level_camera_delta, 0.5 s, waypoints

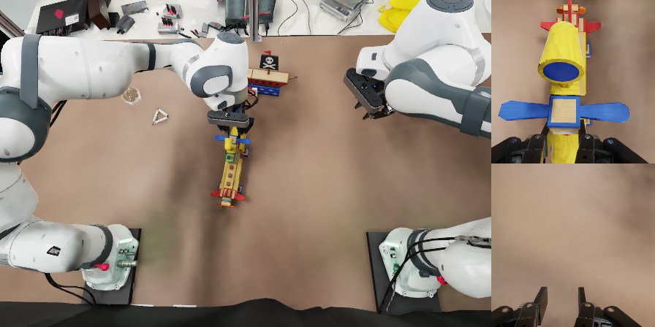R 332 656 384, 1 100 0, -44 0 90, 38. L -72 788 368, -5 95 -31, -99 -1 15, 32. Camera 946, -4 95 32, 100 4 0

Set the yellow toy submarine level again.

R500501500500500500501 L503515510473501503468
